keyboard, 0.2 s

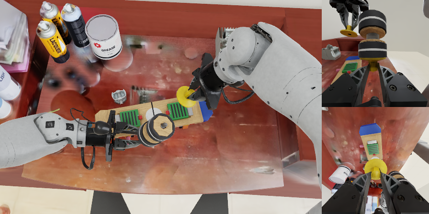R 81 740 339, -43 90 3, 4 5 -100, 22. L -49 825 241, 98 21 0, 0 -1 -100, 22. Camera 972, 0 93 38, 100 0 0

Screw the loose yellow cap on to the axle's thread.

R> a16 r28 s30 i5 q13 l1 x22 L> x22
